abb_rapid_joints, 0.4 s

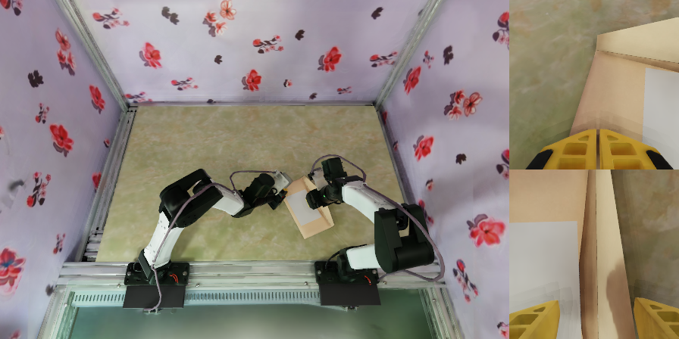R joints 12 78 36 -29 -4 -12, 256 -241 34, 29 13 -95, 40 -92 0, 49. L joints -54 123 57 34 0 0, 301 -119 18, 49 -68 -53, -81 -59 0, 0. Camera -175 -1 960, 51 -1 -86, -1 -100 0
T_ROB_R: MoveAbsJ [11.5,78.0,35.8,-29.0,-4.1,-11.6], vmax, fine, tool0;
T_ROB_R: g_MoveTo 48.8;
T_ROB_L: MoveAbsJ [-54.5,122.6,56.6,34.1,-0.4,-0.5], vmax, fine, tool0;
T_ROB_L: g_MoveTo 0.0;

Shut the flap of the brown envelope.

T_ROB_R: MoveAbsJ [11.6,77.9,35.5,-28.8,-3.8,-11.6], vmax, fine, tool0;
T_ROB_R: g_MoveTo 0.0;
T_ROB_L: MoveAbsJ [-54.3,120.6,56.9,31.6,-0.1,0.1], vmax, fine, tool0;
T_ROB_L: g_MoveTo 56.1;
